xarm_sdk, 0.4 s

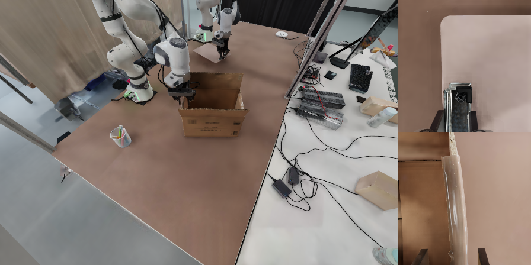R 429 -599 182, -1 -1 -100, -89 -45 2, 50. L 342 165 70, 0 -1 -100, -96 29 0, 25. Camera 846 -1152 849, -29 50 -82, 87 49 -1
right.set_servo_cartesian([429.1, -598.8, 181.8, 179.1, 0.0, -63.2])
right.set_gripper_position(483)
left.set_servo_cartesian([342.0, 165.1, 69.6, 180.0, -0.4, -107.0])
left.set_gripper_position(245)

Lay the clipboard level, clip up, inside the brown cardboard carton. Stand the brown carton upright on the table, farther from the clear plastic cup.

right.set_servo_cartesian([431.3, -598.5, 175.5, 180.3, -0.1, -62.8])
left.set_servo_cartesian([342.1, 165.1, 69.6, 179.9, -0.4, -107.0])
left.set_gripper_position(1)
